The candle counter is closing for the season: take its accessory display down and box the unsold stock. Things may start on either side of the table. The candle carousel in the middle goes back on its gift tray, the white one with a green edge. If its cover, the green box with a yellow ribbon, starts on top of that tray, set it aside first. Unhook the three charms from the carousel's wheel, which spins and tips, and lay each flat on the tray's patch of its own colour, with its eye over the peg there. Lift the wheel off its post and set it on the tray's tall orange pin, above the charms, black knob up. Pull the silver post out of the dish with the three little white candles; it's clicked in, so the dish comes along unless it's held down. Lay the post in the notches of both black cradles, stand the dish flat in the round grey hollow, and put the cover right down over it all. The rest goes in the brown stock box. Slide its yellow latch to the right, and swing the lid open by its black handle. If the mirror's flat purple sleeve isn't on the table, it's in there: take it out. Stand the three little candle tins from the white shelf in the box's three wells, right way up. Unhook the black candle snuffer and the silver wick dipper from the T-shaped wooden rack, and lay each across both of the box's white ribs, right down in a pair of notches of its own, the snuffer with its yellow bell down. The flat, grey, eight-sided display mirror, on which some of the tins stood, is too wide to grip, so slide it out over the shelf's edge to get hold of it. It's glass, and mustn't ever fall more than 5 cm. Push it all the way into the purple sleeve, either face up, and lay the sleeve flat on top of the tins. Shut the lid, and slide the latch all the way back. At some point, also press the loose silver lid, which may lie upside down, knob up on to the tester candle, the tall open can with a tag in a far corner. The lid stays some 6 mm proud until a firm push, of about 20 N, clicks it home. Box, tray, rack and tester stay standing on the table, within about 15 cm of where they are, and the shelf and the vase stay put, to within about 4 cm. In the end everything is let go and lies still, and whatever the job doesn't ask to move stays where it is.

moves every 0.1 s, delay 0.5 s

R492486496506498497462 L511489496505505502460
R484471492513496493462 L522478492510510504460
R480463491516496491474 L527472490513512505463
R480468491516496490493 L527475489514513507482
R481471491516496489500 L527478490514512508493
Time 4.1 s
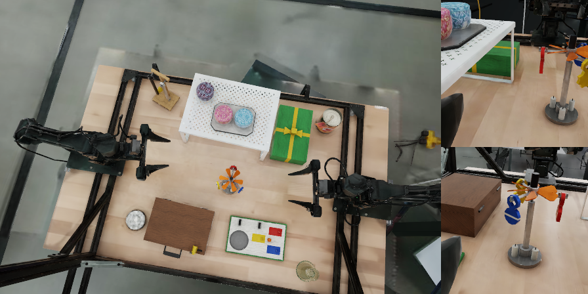C574 R561744287401515504503495600080 L463742314599511501501498400080

R481470491516496489500 L527479490513512508500
R481472492516497489500 L525482490513512507500
R482475492516497489500 L524483491513512507500
R484480494516496488500 L523486491513512508500
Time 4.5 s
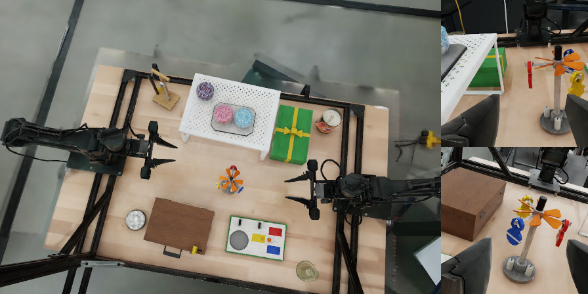C574 R554732284403526502496477597043 L473733311598519489487514402032

R485483495516496488500 L522488492513512508500
R487487496515496489500 L520492492513512508500
R488489495516496489500 L519493492513512507500
R490494497516496489500 L518495492513512508500
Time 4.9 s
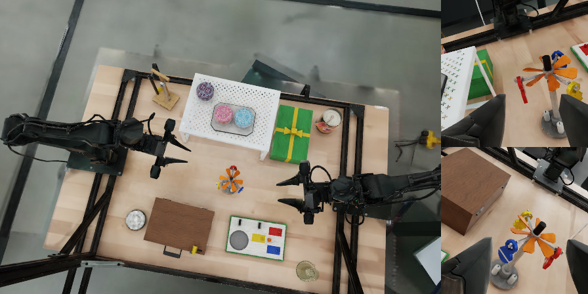C574 R547723280408539504486459590043 L482727308592532479470527408031

R490496498516496489500 L518495492514512508500
R491500499516496488500 L517498493514512508500
R493501499516496489500 L516500493513512507500
R494505500516496489500 L515501493513512507500
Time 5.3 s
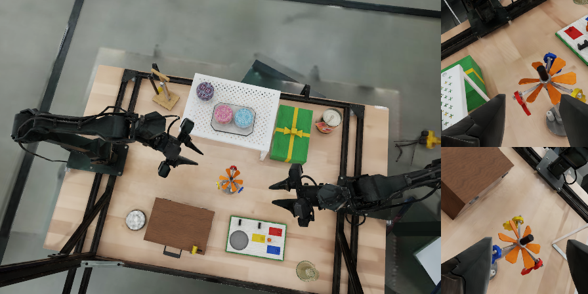C574 R541716278414551508473443578043 L491723305584547471452538421031

R494508501516496488500 L515502494513511508500
R495511502516496488500 L513503494513511508500
R496512502515496489500 L512505494513512508500
R497514503516496489500 L512507494513512507500
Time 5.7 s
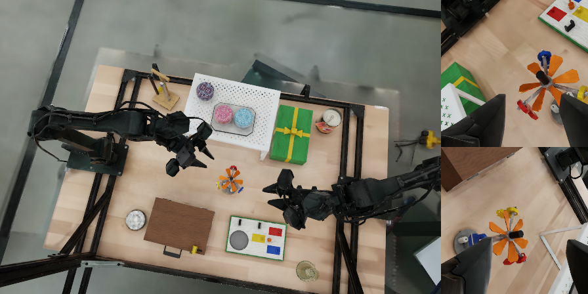C574 R538715277422561516460433562043 L498722302572561468435545438031

R497515503516496489500 L512509494514512507500
R496515503516496489500 L510511494514512508500
R496515502516495489500 L509513495514512508500
R496516501516495488500 L508517496513511508500
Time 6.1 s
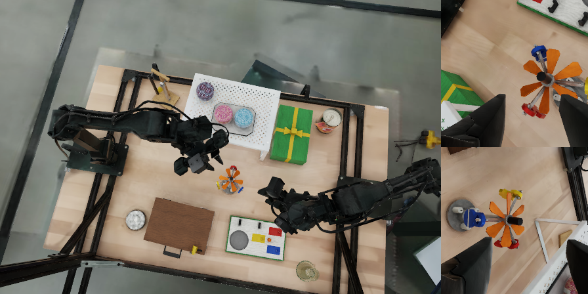C574 R535719277432568527444428541043 L505723299558575469420546461031

R496516501516496488500 L507519496513511507500
R495516501516496489500 L505520496513512508500
R495517501516496489500 L505520496513512508500
R494516501516496489500 L506521496514512507500
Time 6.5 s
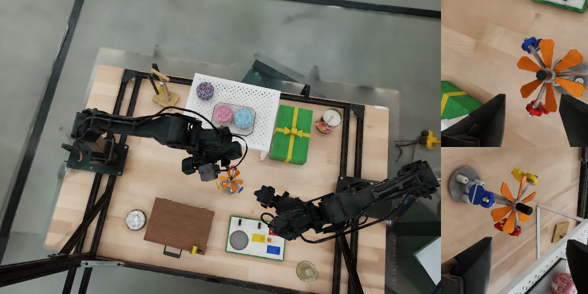C574 R534725279440571538431431521043 L509728297544586476410542484031

R493516500516496489500 L506521496514512507500
R492517499516496489500 L503513498508507505500
R492517499516496488500 L500504500502502502500
R492517499516496488500
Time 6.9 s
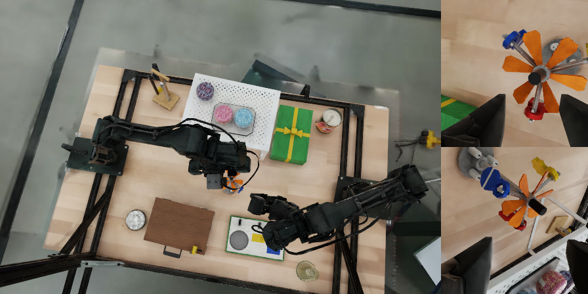C574 R532732279448569550420440501043 L512736295531594485406532506031

R491517499516495489500
R490518498516495489500
R490518498515496489500
R491517498514497490500
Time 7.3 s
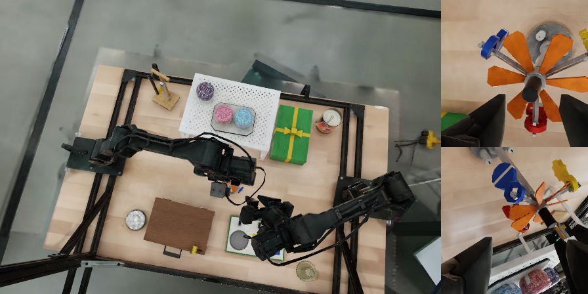C574 R530738279454565561413452486043 L513742294523597494405524521031

R492515498512497491500
R493511498510497493500
R496505499506498496500
R497504499505499496500
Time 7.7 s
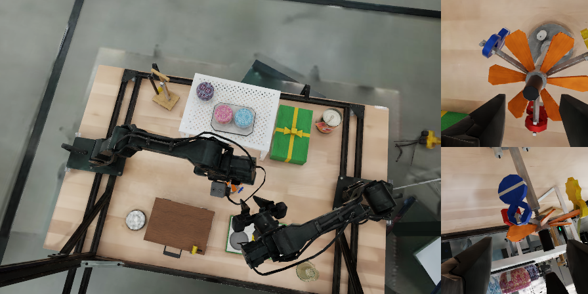C574 R526745278459556572409471471043 L513741294524597494405525520031

R497505499505499496500
R497506499505498497500
R498505499504498497500
R497504499504499497500
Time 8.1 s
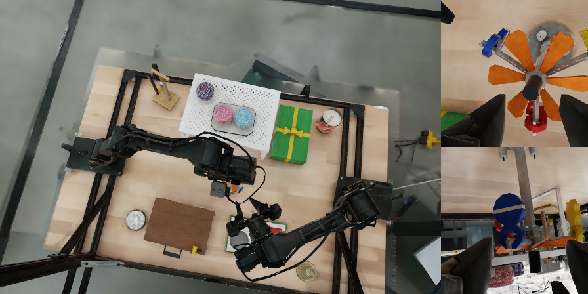C574 R523751278462548579408487463043 L513741294524597494405524520031

R498505499504499497500
R498504500504499497500
R498503500503499498500
R499501500
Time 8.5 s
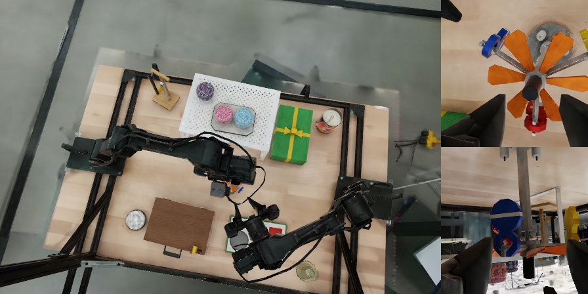C574 R522752277462545581408492461043 L513741294524597494405524520031

R499501499
hold
hold
hold
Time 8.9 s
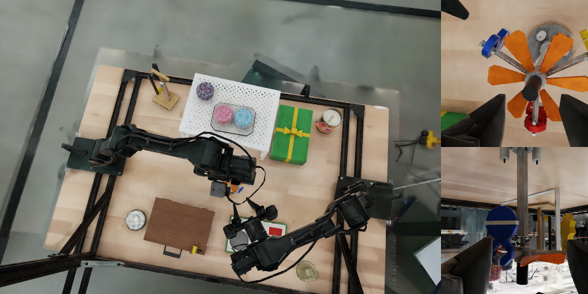C574 R522754277462543582409497460043 L513741294524597494405524520031

hold
L501506500501500503500
L502511502502500506500
L502511502502500506500
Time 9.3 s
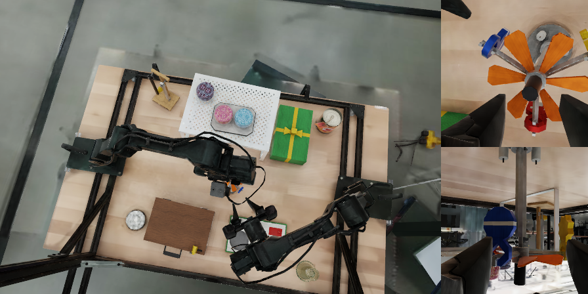C574 R521754277462542582409498459043 L513741294524597494405524520031

L501509501501500504500
L502507500
L501507500501500502500
L501506500
L501506501
L501506500
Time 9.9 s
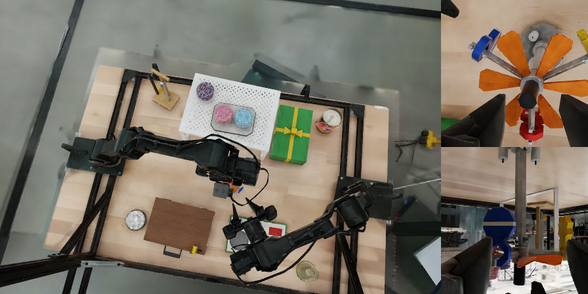C574 R521754277462542582409498459043 L514745295517598495404517520031

L501507500
L501504500
hold
hold
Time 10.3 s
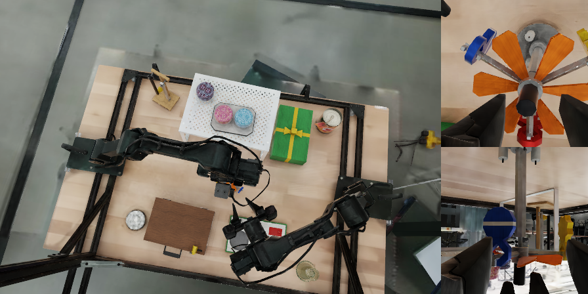C574 R521754277462542582409498459043 L514747295515599496403516520031

L500501500500500500476
L500500499500500500476
L500501500500500500487
hold
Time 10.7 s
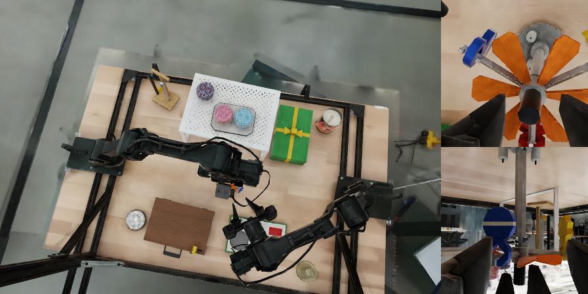C574 R521754277462542582409498459043 L514749295515599496403515520031

hold
hold
hold
hold
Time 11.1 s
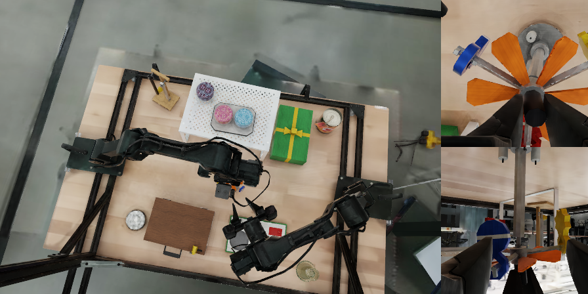C574 R521754277462542582409498459043 L514749295515599496403515520012

L500500500502511500490
L500500500504523500490
L500500500505529499490
L500500500504529499490
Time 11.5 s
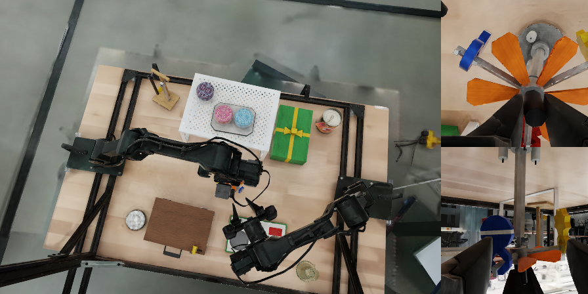C574 R521754277462542582409498459043 L514749295515599496403516520012

L500500500503517499490
L500500500501505500490
hold
hold
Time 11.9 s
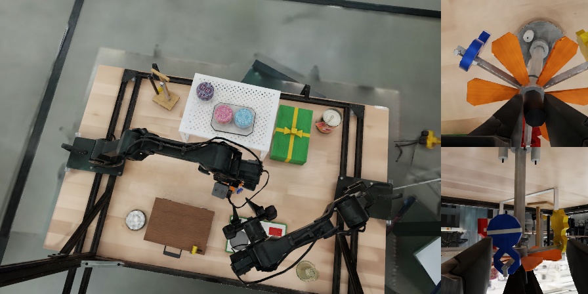C574 R521754277462542582409498459043 L514749295514599496409515539012

hold
hold
R498503507498501496500
R496505514497502493500
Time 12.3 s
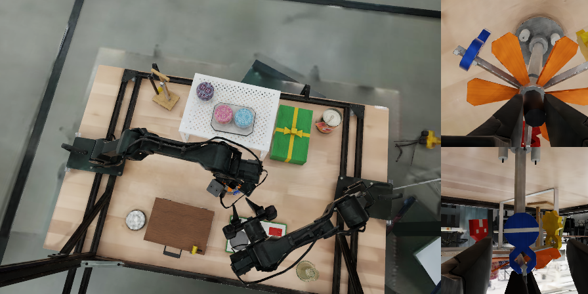C574 R521754277462542582409498459043 L514749295514599496419514557012

R496505516497502492500
R496505514497502493500
R496505511498501496500
R497505509
R499504505500500500475
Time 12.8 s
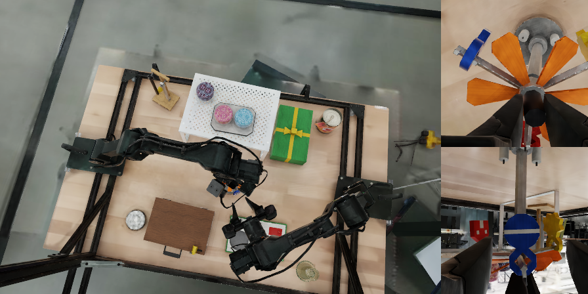C574 R520755280466545582408502461043 L514749295514599496419514557012

R499501501500500501474
R500499500500500500484
R500499501500500500493
R500500501500500500493
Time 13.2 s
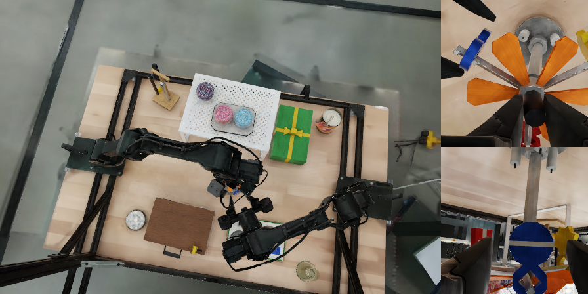C574 R519757284470550582408507462043 L514749295514599496419514557012

R500500500500500501493
R500498500
R500496500
R499495500
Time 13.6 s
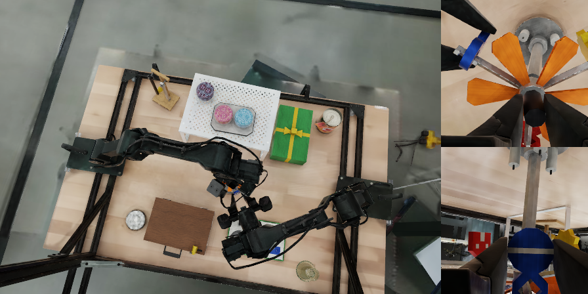C574 R519758285470550581408507462025 L514749295514599496419514557012

R499495500
R499498500
hold
R502499496
